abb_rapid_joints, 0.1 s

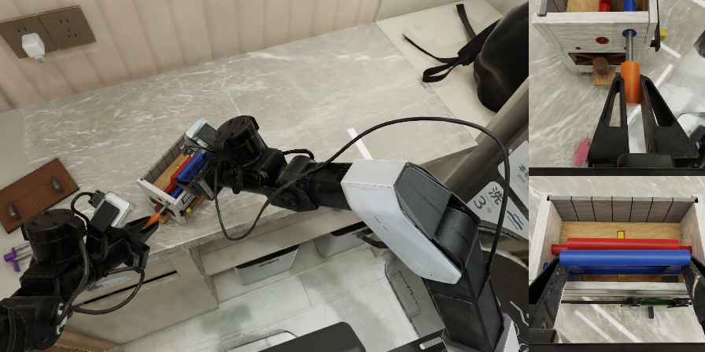R joints 37 125 -91 -6 1 -4, 461 21 123, 66 55 -51, 65 -76 1, 87. L joints -21 103 -47 -25 -21 21, 384 128 97, 56 -62 -55, -76 -65 -5, 14. Camera 81 10 675, 49 -16 -85, -31 -95 0
T_ROB_R: MoveAbsJ [37.4,124.9,-91.2,-6.4,0.8,-4.0], vmax, fine, tool0;
T_ROB_R: g_MoveTo 87.2;
T_ROB_L: MoveAbsJ [-20.9,103.0,-46.5,-24.6,-21.4,21.3], vmax, fine, tool0;
T_ROB_L: g_MoveTo 13.8;

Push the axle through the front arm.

T_ROB_R: g_MoveTo 46.1;
T_ROB_L: MoveAbsJ [-21.2,103.4,-47.7,-23.7,-21.3,21.2], vmax, fine, tool0;
T_ROB_L: g_MoveTo 0.0;
